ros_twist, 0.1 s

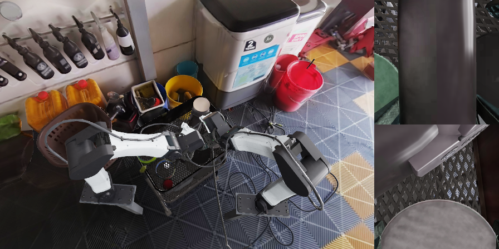R 292 -101 35, 52 14 -84, 54 -82 20, 96. L 205 18 42, 42 -13 -90, -32 -95 -1, 59. Camera -123 1 861, 48 1 -88, 7 -100 2

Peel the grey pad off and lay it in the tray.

right_twist: {linear: {x: 0.000, y: 0.000, z: 0.000}, angular: {x: 0.00, y: 0.00, z: 0.00}}
right_gripper: {position: 0.098}
left_twist: {linear: {x: 0.017, y: 0.006, z: 0.002}, angular: {x: -0.02, y: -0.02, z: 0.05}}
left_gripper: {position: 0.083}
